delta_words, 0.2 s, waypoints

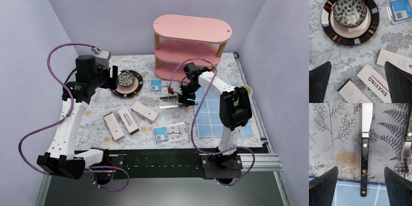R 153 876 515, -42 91 -5, -9 1 100, 59. L -221 642 504, 22 55 80, 97 0 -26, 70. Camera 943, -2 87 50, 100 2 0

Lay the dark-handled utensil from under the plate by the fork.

R right 26 up 66 near 17 cw 1 open 1 L right 0 open 1
